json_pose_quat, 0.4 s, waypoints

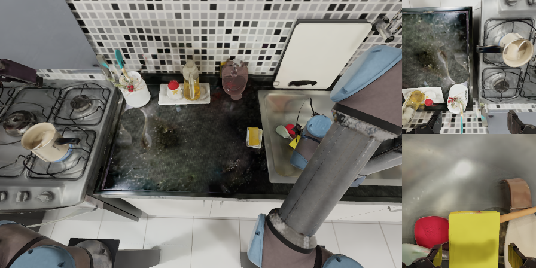R 527 -500 66, 30 -28 -91, -72 -69 -2, 87. L 376 385 603, 45 -1 -89, 3 100 1, 88. Camera 64 -28 944, 48 2 -88, 3 -100 -1
{"right": {"position": [0.527, -0.500, 0.066], "rotation": [0.073, 0.898, -0.385, 0.199], "gripper": 0.087}, "left": {"position": [0.376, 0.385, 0.603], "rotation": [0.234, 0.014, 0.972, 0.000], "gripper": 0.088}}

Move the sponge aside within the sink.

{"right": {"position": [0.530, -0.503, 0.043], "gripper": 0.088}}
